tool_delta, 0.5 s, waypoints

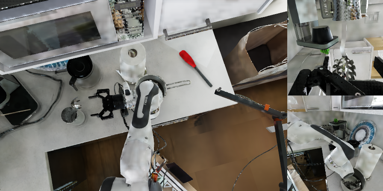R -255 1072 159, -98 -7 -18, 19 -9 -98, 84. Camera 1294, 0 98 20, 100 0 0

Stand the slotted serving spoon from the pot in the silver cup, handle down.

R502496496498502501499
